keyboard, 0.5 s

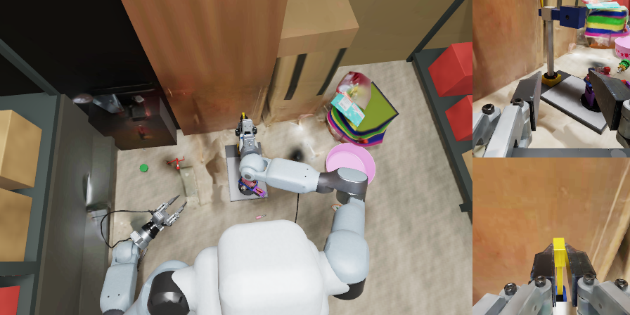R 15 1137 605, -9 35 93, 100 0 10, 10. L -251 1207 239, 67 11 74, 74 0 -67, 43. Camera 1493, -1 94 34, 100 1 0

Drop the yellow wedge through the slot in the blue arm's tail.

R> f10 s3 i1 e1 x10
